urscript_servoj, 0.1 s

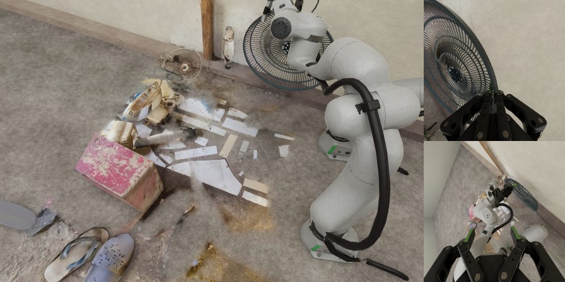R joints 0 -63 -6 -95 0 75 46, 131 -284 782, 68 4 -73, -54 -65 -54, 91. L joints -44 6 -16 -103 -73 148 3, 327 -449 488, -7 -91 -41, -9 -40 91, 8. Camera 273 738 1233, 19 -53 -83, -94 -34 0
servoj([-0.0010, -1.1050, -0.1016, -1.6535, 0.0038, 1.3033, 0.7987]) # right
rq_move(0) # right
servoj([-0.7615, 0.1063, -0.2859, -1.8020, -1.2743, 2.5839, 0.0527]) # left
rq_move(234) # left

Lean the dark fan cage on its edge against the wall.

servoj([-0.7825, 0.1991, -0.2841, -1.6832, -1.1868, 2.6006, -0.0300]) # left
rq_move(255) # left
